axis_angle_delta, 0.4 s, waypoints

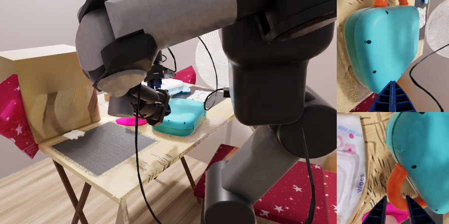R 308 -374 69, -16 37 -92, -64 67 38, 28. L 220 -172 106, -32 -80 -51, -19 -48 86, 0. Camera 109 638 459, 13 -91 -40, -99 -14 0

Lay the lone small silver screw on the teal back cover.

right position: 0.1 -0.9 2.7; rotation: -0.55 0.64 -0.54 0.1; gripper: 1.6
left position: 0.4 0.9 1.8; rotation: -0.89 0.43 0.15 0.3
